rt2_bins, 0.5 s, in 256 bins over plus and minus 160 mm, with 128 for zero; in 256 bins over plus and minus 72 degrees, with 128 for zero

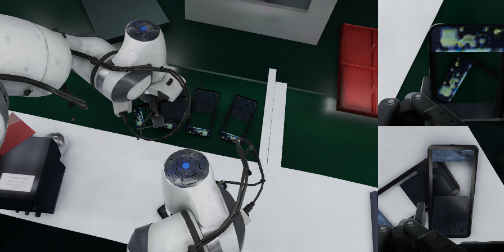R 241 11 112, -4 -3 -100, -79 62 1, 88. L 541 182 61, -2 2 -100, 89 46 -1, 77. Camera 75 -27 947, 45 10 -89, 22 -97 0

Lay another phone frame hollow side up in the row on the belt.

0 128 128 128 128 128 128 0 146 167 122 128 127 187 150
